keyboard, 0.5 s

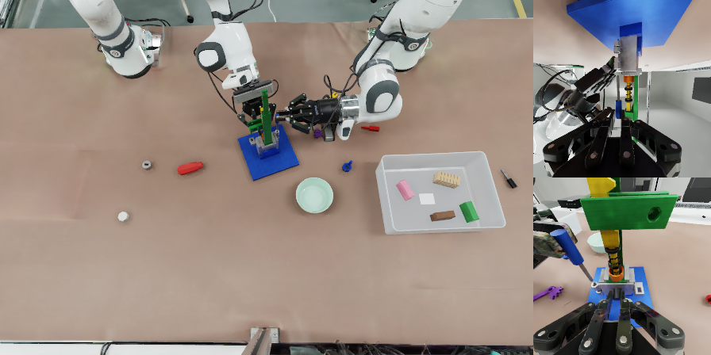R -47 951 514, 26 70 -67, -93 0 -36, 17. L 12 836 509, -100 -1 -9, 9 1 -100, 12. Camera 1022, -3 94 35, 100 4 0

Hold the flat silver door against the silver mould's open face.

R> x17 L> f4 x12
